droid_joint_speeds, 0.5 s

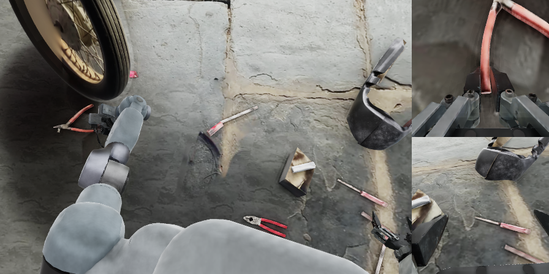R joints -118 55 62 106 37 -9 -24, 313 -464 274, 81 13 -58, 15 -99 -2, 101. L joints 36 -70 -23 -24 -80 -27 -62, 329 620 16, -26 67 -70, 93 36 0, 12. Camera 102 53 1207, 28 9 -96, 31 -95 0

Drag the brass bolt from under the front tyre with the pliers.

[0.00, 0.00, 0.00, 0.00, 0.00, 0.00, 0.00, 0.00, 0.20, -0.03, 0.08, -0.33, 0.07, 0.05, -0.08, 1.00]
